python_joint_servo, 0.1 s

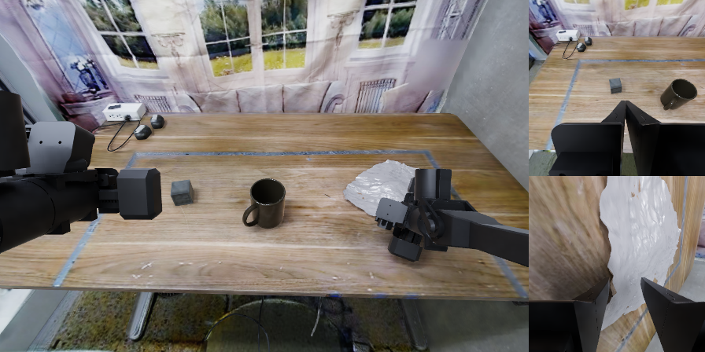R joints -5 111 63 -3 12 -75, 470 -328 45, 60 -27 -75, 68 -31 66, 37. L joints 1 69 74 -43 0 1, 355 256 297, 78 2 -62, 1 -100 -1, 0. Camera 111 25 572, 69 2 -73, 1 -100 -1
right.servo_j([-0.083, 1.937, 1.106, -0.046, 0.217, -1.308])
right.gripper.move(0.037)
left.servo_j([0.011, 1.208, 1.283, -0.743, -0.008, 0.014])
left.gripper.move(0.000)

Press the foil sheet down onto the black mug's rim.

right.servo_j([-0.085, 1.950, 1.111, -0.035, 0.216, -1.312])
